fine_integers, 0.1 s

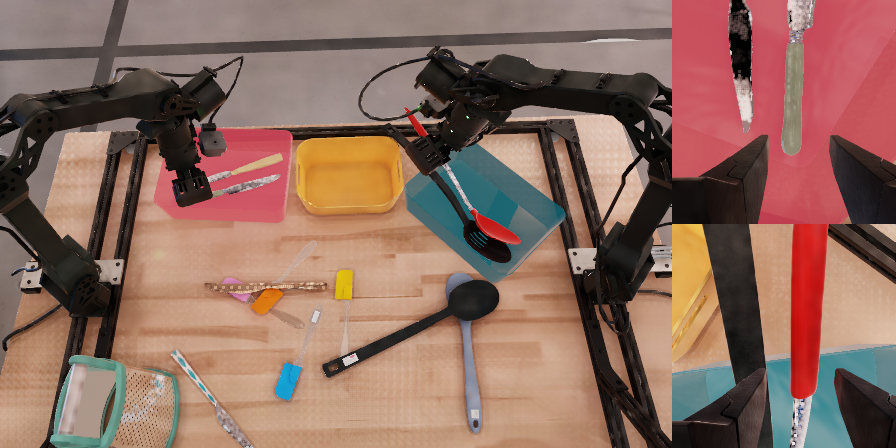R 252 -189 100, 19 14 -97, 57 -82 0, 35. L 219 292 75, -2 6 -100, -94 -35 -1, 32. Camera -291 3 902, 45 1 -90, -2 -100 -2
25209,-18875,10006,-29057,-9164,-3432,3455,21906,29186,7495,-25431,17676,767,3172

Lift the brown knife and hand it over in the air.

23154,-16924,12692,-28364,-10381,-3412,3508,21241,28377,13917,-26636,16077,213,3170
